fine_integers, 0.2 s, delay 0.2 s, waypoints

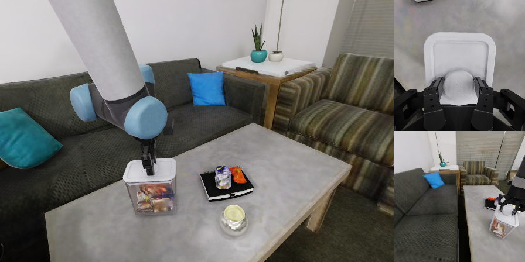R 582 144 179, 0 1 -100, -68 -73 0, 46. Camera 303 -309 576, 65 59 -48, 67 -74 -2
58226,14400,17860,-29179,11520,104,4626

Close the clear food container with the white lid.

56894,13714,18160,-29234,11402,-35,606
